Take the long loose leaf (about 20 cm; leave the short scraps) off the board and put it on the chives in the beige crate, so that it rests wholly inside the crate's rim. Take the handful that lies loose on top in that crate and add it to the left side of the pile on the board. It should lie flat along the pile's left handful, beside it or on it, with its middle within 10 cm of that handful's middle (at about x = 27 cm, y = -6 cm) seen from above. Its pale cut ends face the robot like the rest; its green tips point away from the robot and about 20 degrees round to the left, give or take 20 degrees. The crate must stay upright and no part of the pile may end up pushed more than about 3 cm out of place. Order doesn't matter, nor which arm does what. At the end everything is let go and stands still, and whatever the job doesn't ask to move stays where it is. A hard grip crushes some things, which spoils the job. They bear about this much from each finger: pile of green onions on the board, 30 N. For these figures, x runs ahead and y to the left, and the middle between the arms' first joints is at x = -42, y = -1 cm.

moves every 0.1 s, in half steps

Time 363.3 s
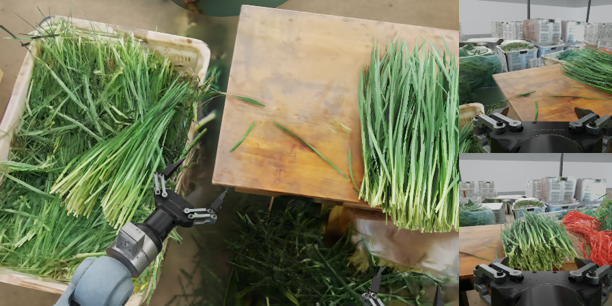C570 R582761287530524592595503469104e524740134 L492767338558529577580498440104e401741202

L505500502499504503500
L510500503497506503500
L523496511496514508493e458506563
L532496514495520510493e450510589
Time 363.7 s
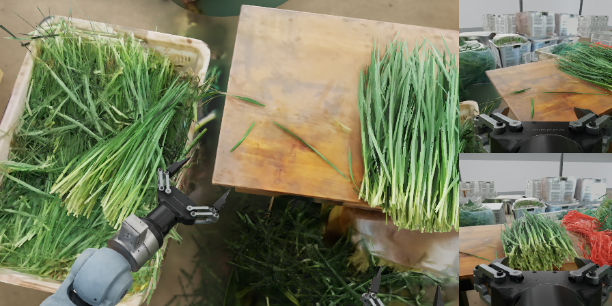C570 R582761287530524592595503469104e524740134 L495768339561534571576499435101e397742209

L544494519494528515489
L551498519491532516492
L551494525493532517489
L551494525493530517492
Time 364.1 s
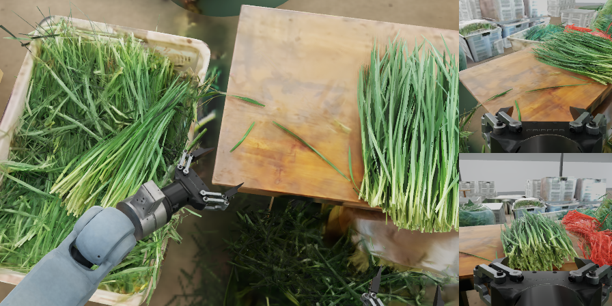C570 R582761287530524592595503469104e524740134 L505769342570546554560502420088e390744234

L552496522491530518488e480490651
L550496523491532516492e449440691
L549498526491532518488
L543504528493532522492
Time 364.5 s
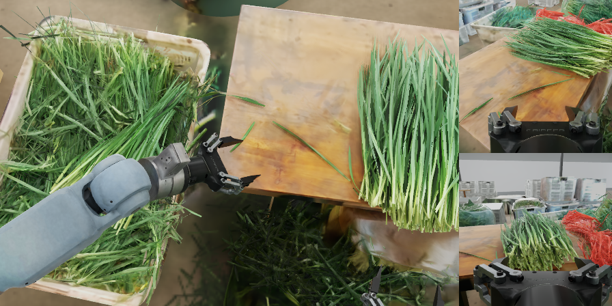C570 R582761287530524592595503469104e524740134 L516768344575558533540500408076e384733269

L545502527494532521488
L543502528494532519492
L541504526494532519490e540408630
L538506529496530520493e553422611
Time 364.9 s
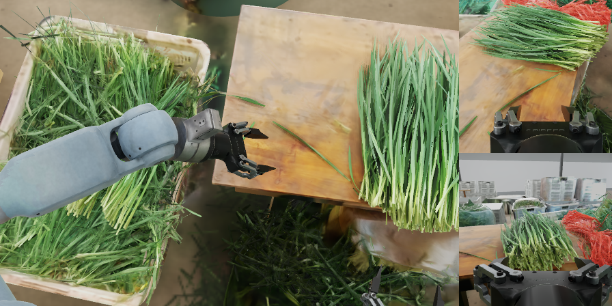C570 R582761287530524592595503469104e524740134 L525770347572569512517499402064e389716297

L534510531502530518491
L534514524504532518494
L532518521504532518492
L532514521505532515494e569460561
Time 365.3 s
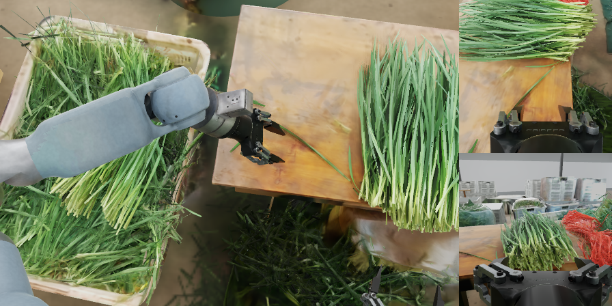C570 R582761287530524592595503469104e524740134 L532773350563577497493501400055e402709311

L532516521505532515492e572456556
L527520523506532519495
L531518521506530517493
L531516521506530517495
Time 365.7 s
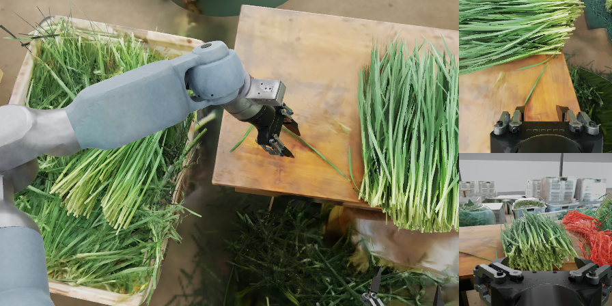C570 R582761287530524592595503469104e524740134 L538777352552584486470503405047e418702321

L529518522506532517492
L531516521506532517494
L517510518503516509500
L514508516503514508495
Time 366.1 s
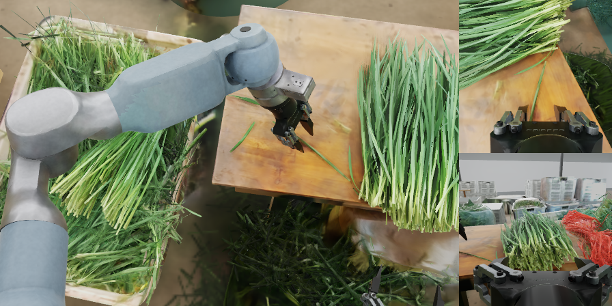C570 R582761287530524592595503469104e524740134 L543780355541589480452502412041e433698325

L511514513502518512495
L520510510504520511500
L512504511502510506500
L506506511502508506500
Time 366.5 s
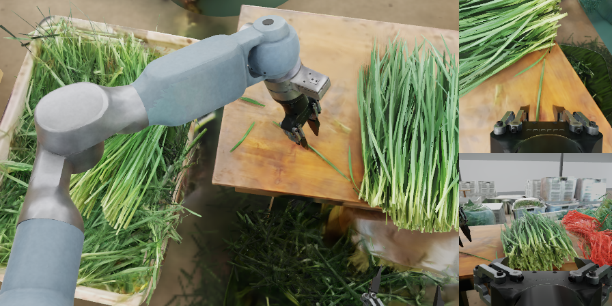C570 R582761287530524592595503469104e524740134 L546782356533592477443500418037e444696326

L507508508502510506500e537480504
L513506506502512506500e545478502
L506506513503512508500
L505506509502510506500
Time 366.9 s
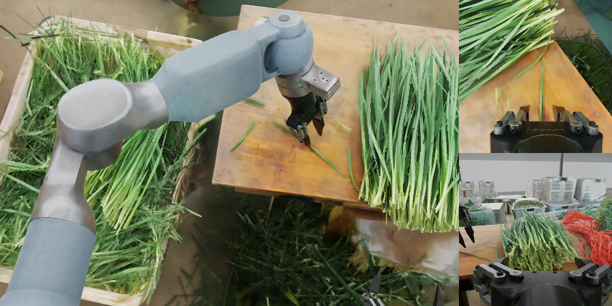C570 R582761287530524592595503469104e524740134 L548783357528593476436499423037e451693327

L506506506502508506500
L502504506
hold
L497498503
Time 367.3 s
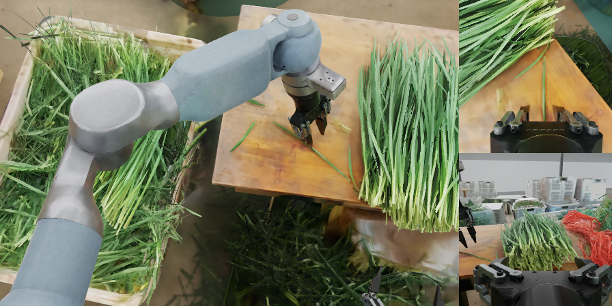C570 R582761287530524592595503469104e524740134 L548784357525594476434498425037e455693326

hold
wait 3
L496504499
L491510499
L491510499
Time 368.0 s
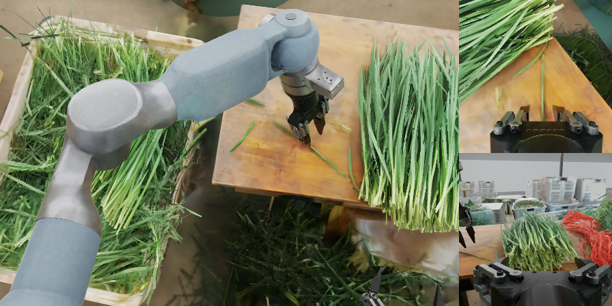C570 R582761287530524592595503469104e524740134 L547784358525594476434498425037e454693326

L493514498
L495514498
L495512498e491494503
L496514499e494492502
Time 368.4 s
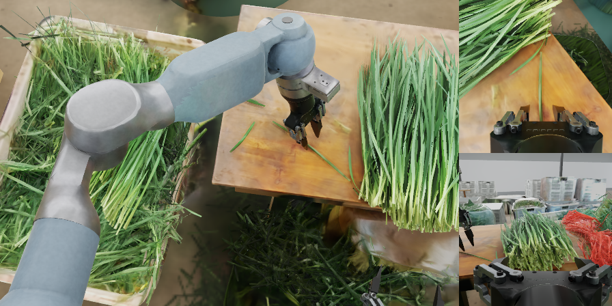C570 R582761287530524592595503469104e524740134 L546786357525594475434498425037e453693326

L499514503
L501514502
L504514499
L501518497
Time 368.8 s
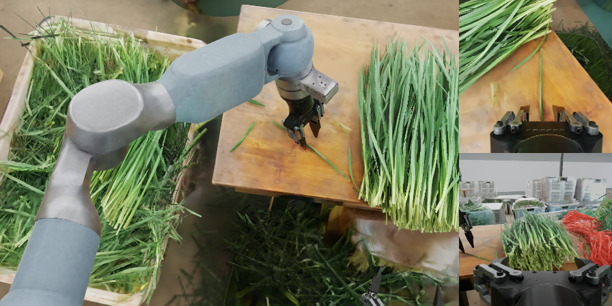C570 R582761287530524592595503469104e524740134 L546788358525594476434498425037e454693326

L501518497
L501520497
L501518497
L501518497e502498499
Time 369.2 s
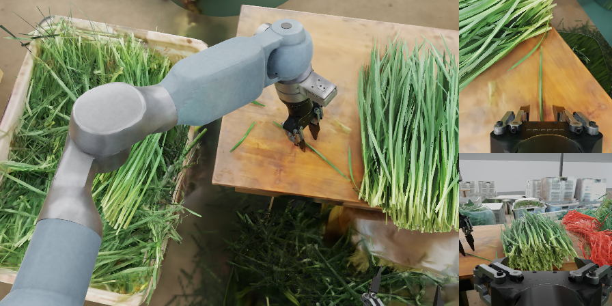C570 R582761287530524592595503469104e524740134 L546791357525594475434498425037e455694326

L502518499e502498499
L501516502
L503516501
L500500500
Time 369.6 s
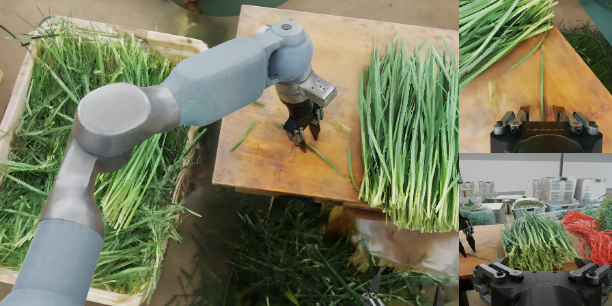C570 R582761287530524592595503469104e524740134 L546792358525594476434498425037e456694326

L500500500
hold
hold
L500502500500500500473
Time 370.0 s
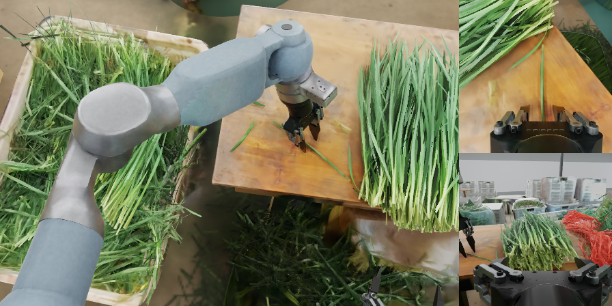C570 R582761287530524592595503469104e524740134 L546792358525594476434498425033e456694326

L500502500500500500473
L500506500500500500481
L502508499499500498494
L502506499500500500488
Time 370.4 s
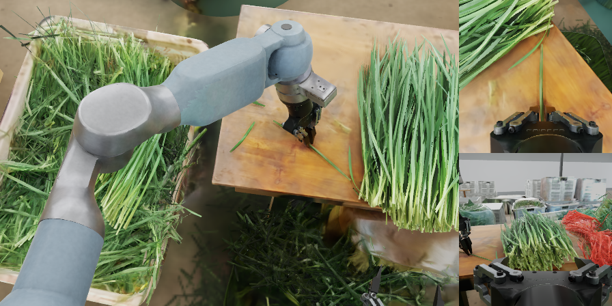C570 R582761287530524592595503469104e524740134 L546793358525594476434498425008e456694326

L501506497500500500489
L501504497500500500494
L499504498500500500494
L499504498500500500494
L499488498
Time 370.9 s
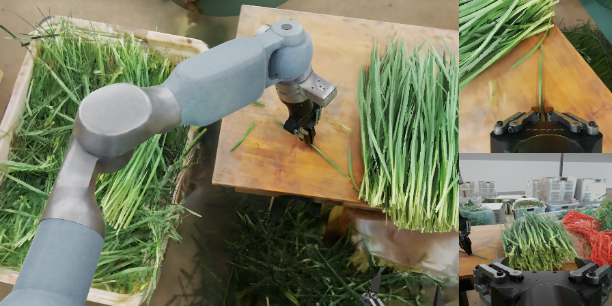C570 R582761287530524592595503469104e524740134 L546793358525594476434498425006e455694326

L499472496
L487446500
L475430502
L455432505
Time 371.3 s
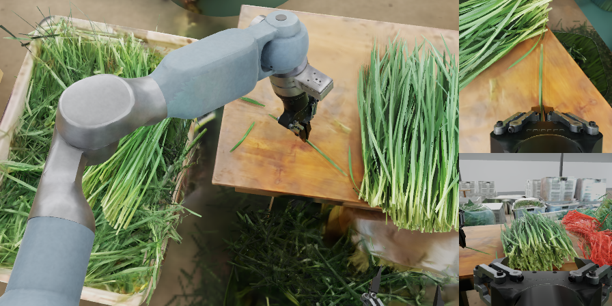C570 R582761287530524592595503469104e524740134 L542784358525594476434498425006e449689327

L441440501
L448456501
L468466498e461468503
L488480496e486476503
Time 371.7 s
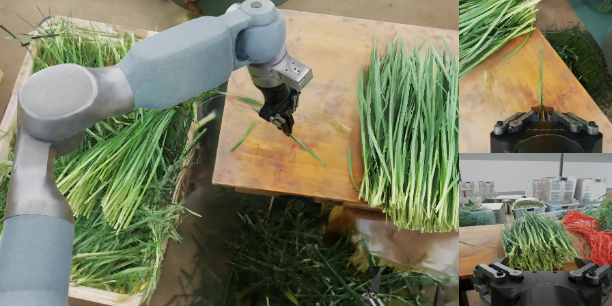C570 R582761287530524592595503469104e524740134 L533776358525594475434498425006e439684328

L495492504
hold
hold
L502496499
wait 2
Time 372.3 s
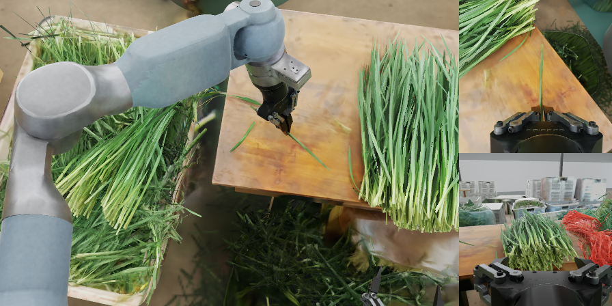C570 R582761287530524592595503469104e524740134 L532776358525594476434498425006e438683329

hold
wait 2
L494500500500498500494
L485502501500494500494
L466504501500488500494
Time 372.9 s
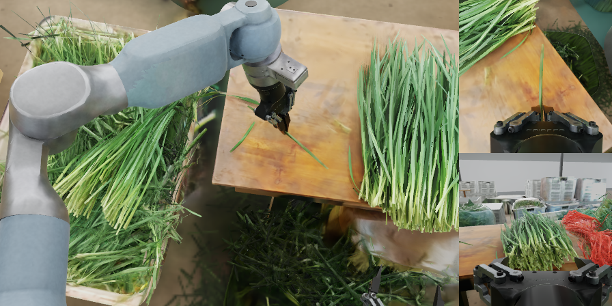C570 R582761287530524592595503469104e524740134 L530776359526594477436498423006e435683328

L455504498499484498494
L442506497499480498494
L437508494497478499494
L432508494498478501494
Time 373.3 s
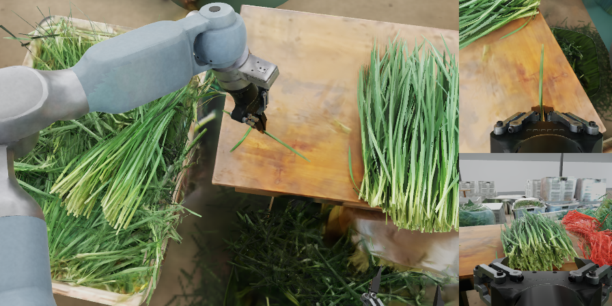C570 R582761287530524592595503469104e524740134 L518777360530594481449499414006e421683326

L433508495500478500494
L435508495499478498494
L432508494497476499494
L432508494497476499494
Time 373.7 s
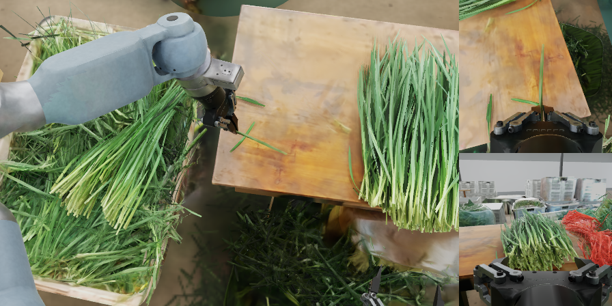C570 R582761287530524592595503469104e524740134 L504778360533593486465499406006e406683321

L433506495499478498494
L433508495500478500494
L433508495500476500494
L435508495499476498494
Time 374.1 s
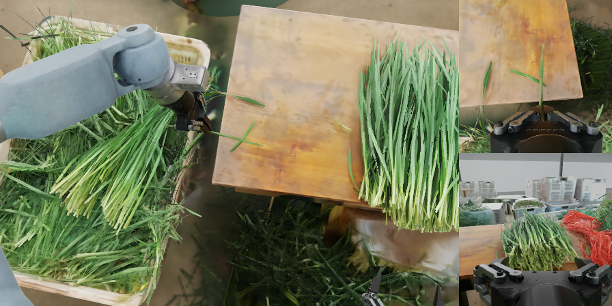C570 R582761287530524592595503469104e524740134 L490780360536593492481499402006e393683314

L431508496497476499494
L431508496498476501494
L432506498500476500494
L433506495500478500494
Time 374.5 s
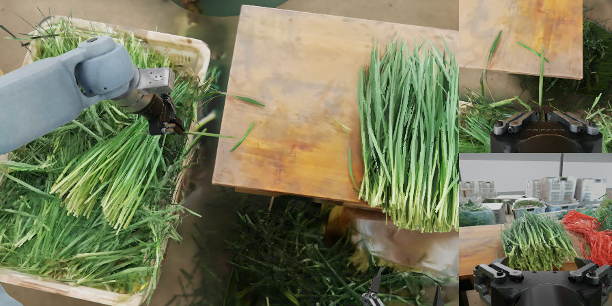C570 R582761287530524592595503469104e524740134 L476781361537593498499499400006e382681305

L431508496500476500494
L432508498499476498494
L430508499499476498494
L432508498500476500494
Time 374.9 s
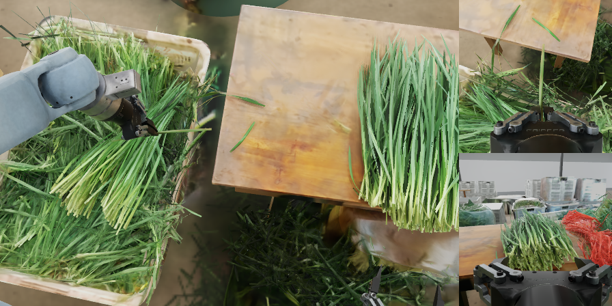C570 R582761287530524592595503469104e524740134 L462782361538592505516499401006e374679296

L432508498498476501494
L432508498498476501494
L428508499500476500494
L429512497500476500494
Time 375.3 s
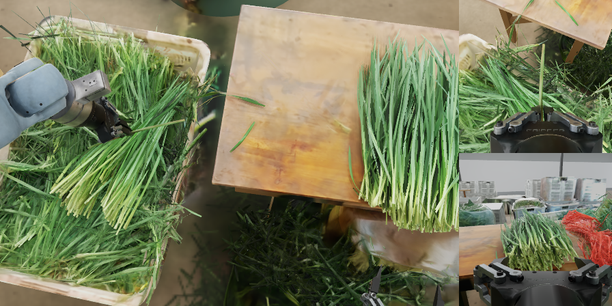C570 R582761287530524592595503469104e524740134 L448783362537592512534499406006e368676288

L428516495498476501494
L433520495498476501494
L434526497500476500494
L437534494500476500494
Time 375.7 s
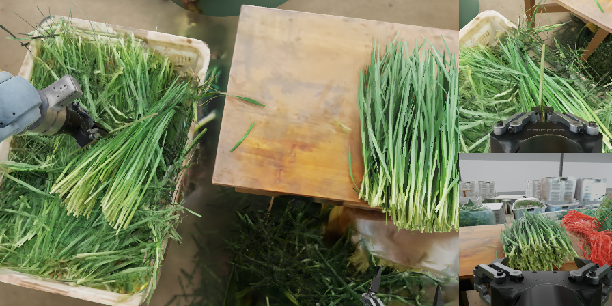C570 R582761287530524592595503469104e524740134 L435787362535592518550499413006e364674281

L437540494498476501494
L437542496498476501494
L434542497498474501494
L433542495498474501494
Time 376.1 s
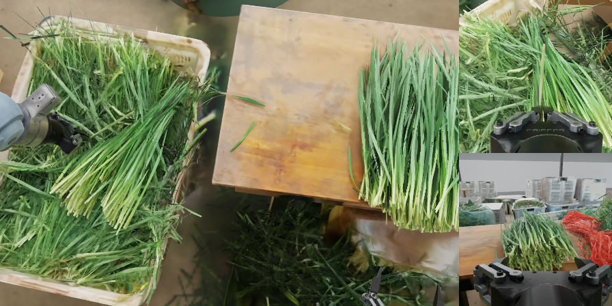C570 R582761287530524592595503469104e524740134 L424794362532592524564498424006e363672279

L433542495501474502494
L435542497501474502494
L435542495498474501494
L434540497498476501494
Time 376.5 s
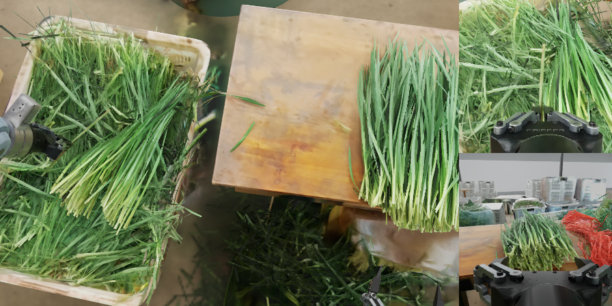C570 R582761287530524592595503469104e524740134 L412802362527592530578498437006e362671278

L432542498499476503494
L434542497499476503494
L437542496500480500494
L441542495500486500494
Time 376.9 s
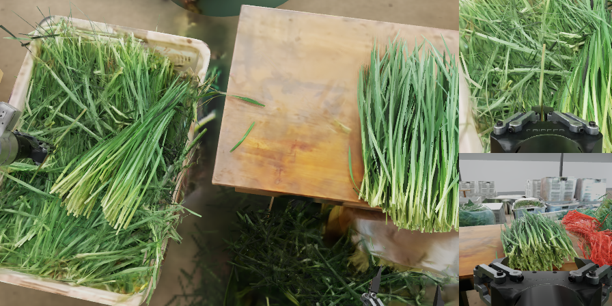C570 R582761287530524592595503469104e524740134 L399809363522591534586498450006e363672279

L443540494499492503494
L461530496
L472526497
L478524497
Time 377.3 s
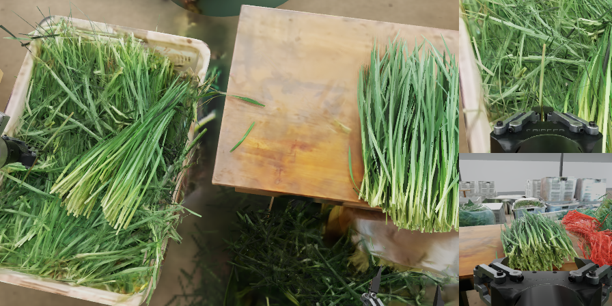C570 R582761287530524592595503469104e524740134 L392814363521591535588498452006e364673281

L477524495
L480520496
L489512498
L495510498
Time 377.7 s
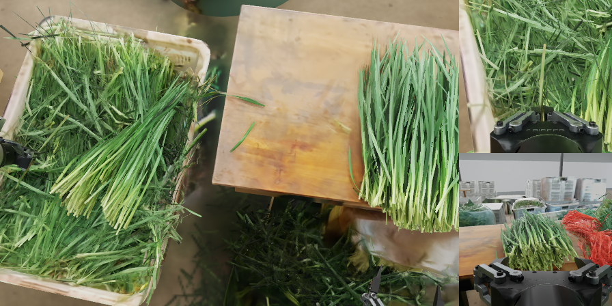C570 R582761287530524592595503469104e524740134 L389817363520592535588499452006e365674283

L497514497
L494518496
L494516496
L497512497498498501520
